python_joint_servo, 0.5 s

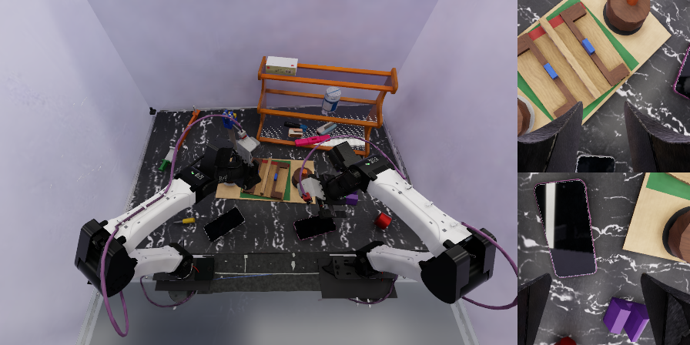R joints 25 70 57 -65 -26 -71, 181 -169 129, -1 47 -88, 99 15 6, 88. L joints -35 72 52 -15 16 1, 269 54 172, 47 -68 -56, -75 -64 16, 39. Camera -117 18 845, 51 3 -86, 0 -100 -4
right.servo_j([0.441, 1.223, 1.000, -1.140, -0.451, -1.245])
right.gripper.move(0.088)
left.servo_j([-0.618, 1.258, 0.903, -0.258, 0.285, 0.011])
left.gripper.move(0.039)

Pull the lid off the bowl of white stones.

right.servo_j([-0.004, 1.357, 0.948, -0.699, -1.107, -1.186])
left.servo_j([-0.646, 1.917, 1.473, -0.421, 0.751, 0.664])
left.gripper.move(0.038)
